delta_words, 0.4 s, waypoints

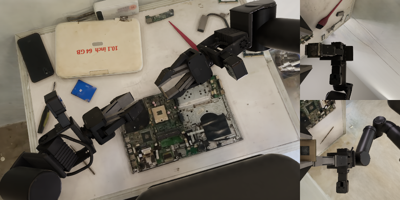R 38 607 198, -81 15 -57, -50 -68 54, 37. L -43 594 157, 82 0 57, 41 -71 -58, 51. Camera 755, 0 96 27, 100 0 0

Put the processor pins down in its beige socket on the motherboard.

R left 18 up 6 near 1 tipnear 2 tipleft 4 close 6 L left 1 tipaway 0 close 1
